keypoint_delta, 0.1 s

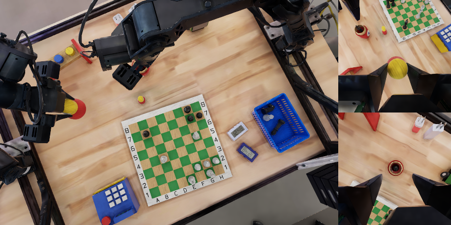R -77 590 215, -21 96 15, 60 0 80, 67. L -264 559 78, 42 91 -4, -8 0 -100, 40. Camera 704, 0 99 11, 100 0 0

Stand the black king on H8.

R498505500525501533476500468 L500500500501500514499500486
